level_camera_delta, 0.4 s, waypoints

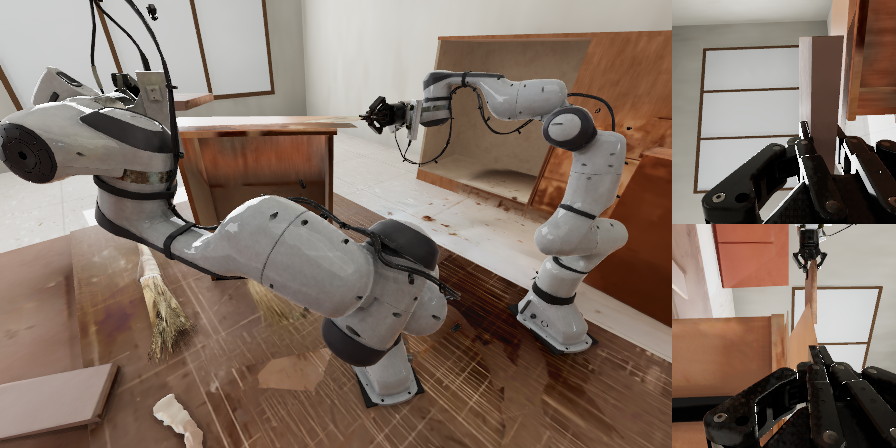R 94 195 1034, -84 -4 -55, 3 -100 1, 3. L -397 101 660, -13 0 99, 0 100 0, 21. Camera 823, 0 51 86, 100 0 0

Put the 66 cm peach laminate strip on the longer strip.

R501512500500499500497 L500500500500500500479
